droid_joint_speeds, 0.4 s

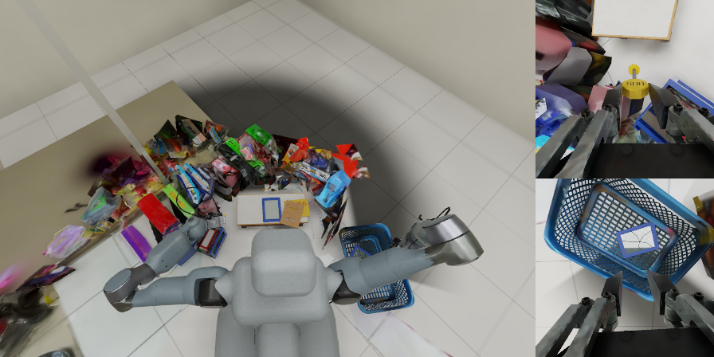R joints -75 -50 -28 112 -19 28 0, 162 -569 383, -1 0 -100, 76 65 -1, 30. L joints 66 -14 -2 -116 -2 28 30, 408 298 264, 47 -19 -86, -88 -16 -44, 30. Camera -85 35 1647, 47 -1 -88, -3 -100 -1

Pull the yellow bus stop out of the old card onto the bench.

[-0.07, -0.03, 0.00, 0.00, 0.01, -0.02, 0.07, 0.70, 0.47, -0.25, -0.16, 0.00, -0.35, -0.16, -0.80, 0.75]
